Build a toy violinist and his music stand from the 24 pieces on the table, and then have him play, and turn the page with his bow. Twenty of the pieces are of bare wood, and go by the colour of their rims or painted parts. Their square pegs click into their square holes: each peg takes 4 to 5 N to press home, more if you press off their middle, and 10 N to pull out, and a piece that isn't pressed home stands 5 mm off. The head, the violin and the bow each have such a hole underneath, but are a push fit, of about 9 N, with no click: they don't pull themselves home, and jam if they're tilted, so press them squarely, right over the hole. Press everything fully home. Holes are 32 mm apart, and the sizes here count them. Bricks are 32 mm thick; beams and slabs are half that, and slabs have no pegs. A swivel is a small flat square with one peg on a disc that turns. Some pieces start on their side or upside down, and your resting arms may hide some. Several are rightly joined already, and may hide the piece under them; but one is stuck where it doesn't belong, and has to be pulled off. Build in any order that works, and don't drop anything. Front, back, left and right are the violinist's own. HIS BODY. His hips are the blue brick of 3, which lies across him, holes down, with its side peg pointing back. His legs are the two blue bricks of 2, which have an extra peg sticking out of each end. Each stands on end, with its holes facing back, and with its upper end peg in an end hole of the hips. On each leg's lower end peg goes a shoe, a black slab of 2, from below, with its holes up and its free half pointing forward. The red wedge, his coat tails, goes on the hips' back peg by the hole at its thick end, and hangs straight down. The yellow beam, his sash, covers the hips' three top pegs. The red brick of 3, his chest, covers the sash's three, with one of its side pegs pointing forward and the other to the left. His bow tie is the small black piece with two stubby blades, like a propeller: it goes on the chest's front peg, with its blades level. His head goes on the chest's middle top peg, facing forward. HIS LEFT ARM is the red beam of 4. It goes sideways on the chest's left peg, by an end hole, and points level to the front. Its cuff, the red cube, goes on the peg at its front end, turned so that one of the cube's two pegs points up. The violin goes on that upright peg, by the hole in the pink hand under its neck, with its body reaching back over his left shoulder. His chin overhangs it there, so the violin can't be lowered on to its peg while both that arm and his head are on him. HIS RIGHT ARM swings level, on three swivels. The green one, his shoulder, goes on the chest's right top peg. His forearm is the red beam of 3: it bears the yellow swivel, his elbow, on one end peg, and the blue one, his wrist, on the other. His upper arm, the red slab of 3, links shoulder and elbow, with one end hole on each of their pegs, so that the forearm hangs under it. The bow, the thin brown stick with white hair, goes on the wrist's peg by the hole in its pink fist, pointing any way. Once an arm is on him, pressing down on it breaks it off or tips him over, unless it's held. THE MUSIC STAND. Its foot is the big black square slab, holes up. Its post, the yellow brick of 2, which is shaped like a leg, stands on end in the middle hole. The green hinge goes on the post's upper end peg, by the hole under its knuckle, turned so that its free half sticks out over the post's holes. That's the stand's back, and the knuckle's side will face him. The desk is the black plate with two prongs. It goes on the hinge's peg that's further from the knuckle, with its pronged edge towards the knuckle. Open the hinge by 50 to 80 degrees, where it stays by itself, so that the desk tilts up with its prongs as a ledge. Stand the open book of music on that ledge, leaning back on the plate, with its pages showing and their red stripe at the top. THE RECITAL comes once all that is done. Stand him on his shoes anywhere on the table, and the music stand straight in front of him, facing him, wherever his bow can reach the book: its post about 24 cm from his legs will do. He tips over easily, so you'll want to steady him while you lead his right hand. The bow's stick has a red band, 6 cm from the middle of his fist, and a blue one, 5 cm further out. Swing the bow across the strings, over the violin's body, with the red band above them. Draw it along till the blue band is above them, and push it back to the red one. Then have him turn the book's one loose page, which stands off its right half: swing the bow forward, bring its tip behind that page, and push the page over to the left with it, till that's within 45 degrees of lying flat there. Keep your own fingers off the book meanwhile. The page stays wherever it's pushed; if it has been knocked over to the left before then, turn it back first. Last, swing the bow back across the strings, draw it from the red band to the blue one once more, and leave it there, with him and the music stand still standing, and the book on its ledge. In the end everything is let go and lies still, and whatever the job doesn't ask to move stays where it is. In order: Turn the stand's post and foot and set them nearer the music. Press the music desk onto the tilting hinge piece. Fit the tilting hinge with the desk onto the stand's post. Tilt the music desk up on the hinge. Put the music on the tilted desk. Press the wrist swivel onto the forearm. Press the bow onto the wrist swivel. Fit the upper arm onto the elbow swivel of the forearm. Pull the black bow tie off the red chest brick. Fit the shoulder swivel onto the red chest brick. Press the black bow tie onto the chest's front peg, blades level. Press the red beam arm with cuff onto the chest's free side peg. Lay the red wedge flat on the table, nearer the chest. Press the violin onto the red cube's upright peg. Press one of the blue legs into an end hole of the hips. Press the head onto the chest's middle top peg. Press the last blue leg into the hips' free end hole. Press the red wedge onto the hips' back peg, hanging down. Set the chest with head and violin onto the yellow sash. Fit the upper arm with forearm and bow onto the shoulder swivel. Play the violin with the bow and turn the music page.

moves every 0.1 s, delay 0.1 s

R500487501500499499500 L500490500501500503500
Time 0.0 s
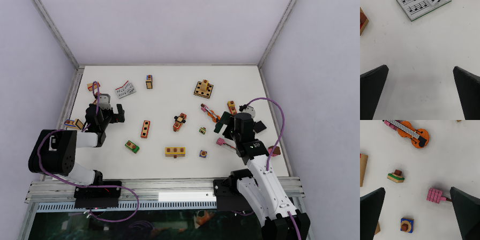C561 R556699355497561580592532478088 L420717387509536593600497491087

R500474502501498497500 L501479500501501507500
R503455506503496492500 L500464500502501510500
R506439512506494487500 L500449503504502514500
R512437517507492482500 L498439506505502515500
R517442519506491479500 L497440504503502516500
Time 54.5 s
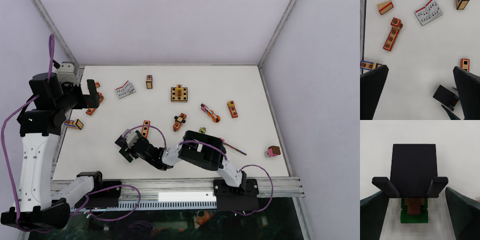C561 R439725341421534551554500584074 L414653365504550587600501495087

R506486494502501507500
R505485495502501507500
R505486495502501506500
R504490495502500505484
R502492496502500504484
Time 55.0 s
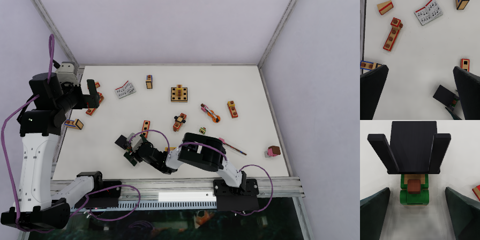C561 R443727339421532552555501584073 L414653365504550587600501495087

R501494497502500503487
R499497497502500503500
R499500498
R499502499
R500502500
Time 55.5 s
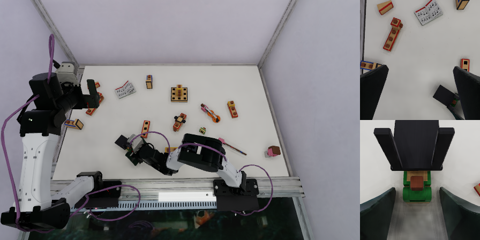C561 R443727338420530552555501584059 L414653365504550587600501495087

R501502500
R502502500
R502502500
R502502499
R502502499
R502502499
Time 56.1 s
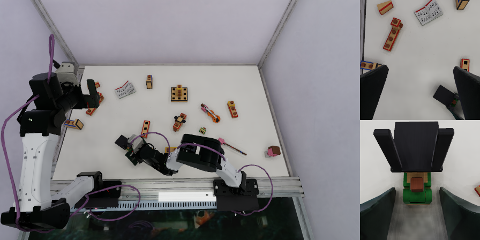C561 R443727338420528552555502584059 L414653365504550587600501495087

R502502500
R502502500
R501502500
R501502500
R501502500
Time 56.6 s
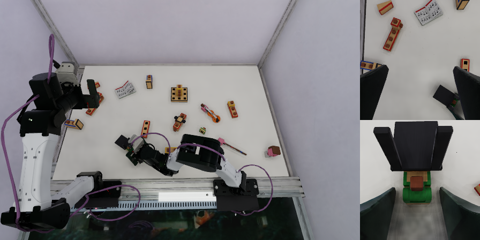C561 R443727338419527553555502583059 L414653365504550587600501495087

R501502500
R501500502500500498500
R502498504
R501498503
R501499503
R501498502
R501498502
R501498502
R500498501
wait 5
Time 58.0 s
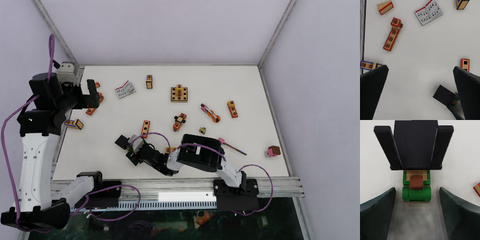C561 R443727338420529552555500584058 L414653365504550587600501495087

hold
hold
hold
hold
R498497501
R498496501
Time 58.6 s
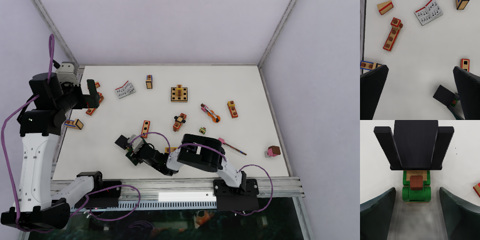C561 R443727338420529552555500584058 L414653365504550587600501495087

R498496501
R498496501
R498496501
R498496501
R498496501
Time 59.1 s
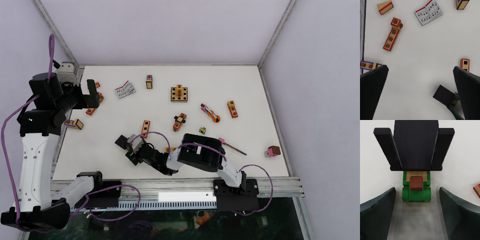C561 R443727338420530552555500584058 L414653365504550587600501495087

R499496501
R499496500
R499496500
R499496500
R499496500
R499497500
R499497500
R499497500
R499496501499500502460
R498495501499500502460
R498496501499500502460
R499496500500500502470
